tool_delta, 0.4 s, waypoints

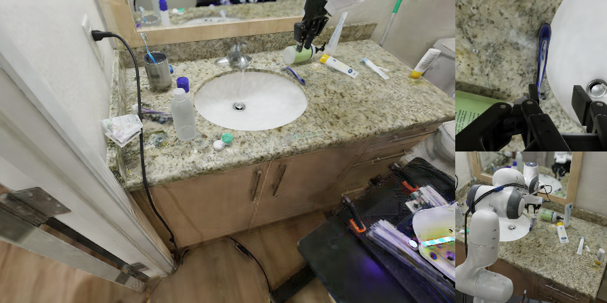R 280 382 770, -2 100 3, -82 0 -57, 38. Camera 509, 2 79 61, 100 -3 0

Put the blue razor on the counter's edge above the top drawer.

R482498500500495498499
